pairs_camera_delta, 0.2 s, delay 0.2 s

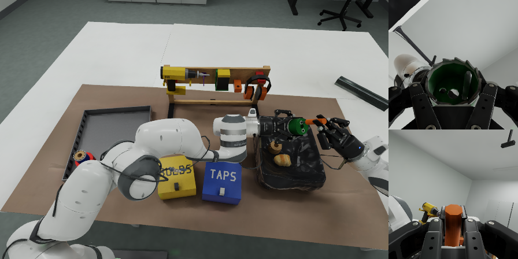R 436 -33 693, -74 -67 1, 67 -73 16, 21. L 428 -12 798, 99 0 -15, -1 -100 -1, 66. Camera 866, -1 -58 -81

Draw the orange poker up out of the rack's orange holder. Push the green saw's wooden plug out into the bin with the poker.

R: position x=+19 y=-1 z=-56 rotation rx=-0.2 ry=+0.1 rz=+0.2 grip=-21 | L: position x=+0 y=+1 z=+1 rotation rx=+0.1 ry=+0.0 rz=-0.1 grip=-41
